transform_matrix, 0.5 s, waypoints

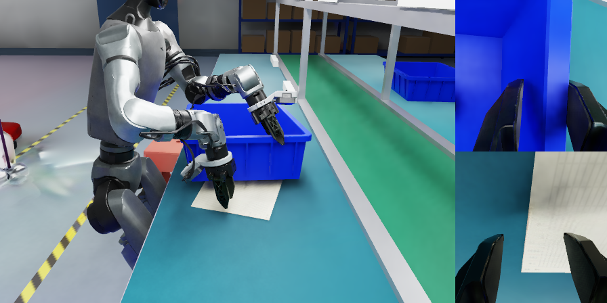R 228 -158 37, 23 -5 -97, 18 98 0, 44. L 345 -49 140, 50 -28 -82, 13 -91 39, 28. Camera 281 -927 467, -7 92 -38, 100 7 0
right matrix: -0.957 0.180 0.229 0.228 0.175 0.984 -0.046 -0.158 -0.234 -0.004 -0.972 0.037; gripper: 0.044
left matrix: 0.854 0.127 0.505 0.345 0.301 -0.912 -0.278 -0.049 0.425 0.389 -0.817 0.140; gripper: 0.028

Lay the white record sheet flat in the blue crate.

right matrix: -0.957 0.180 0.229 0.228 0.175 0.984 -0.043 -0.157 -0.233 -0.001 -0.972 0.016
left matrix: 0.851 0.137 0.507 0.346 0.312 -0.909 -0.277 -0.048 0.423 0.394 -0.816 0.143; gripper: 0.000
